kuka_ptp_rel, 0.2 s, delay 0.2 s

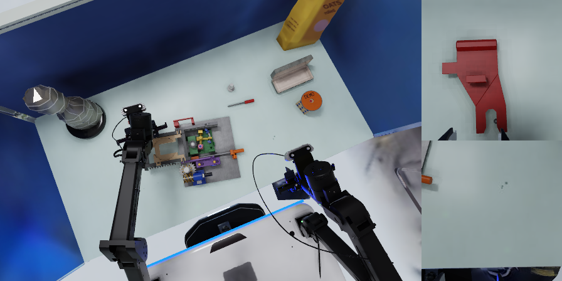R joints 8 55 60 -67 3 7, 222 -282 196, 48 -1 -88, -1 -100 0, 35. L joints -21 134 122 -49 -16 -15, 543 129 86, 51 8 -86, -4 -99 -12, 31. Camera 284 -35 968, 14 -6 -99, -37 -93 0

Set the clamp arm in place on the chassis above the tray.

R: GRIP(35.4)
L: PTP_REL {A1 0.11, A2 0.58, A3 -0.33, A4 1.37, A5 -0.49, A6 0.28}
L: GRIP(31.0)
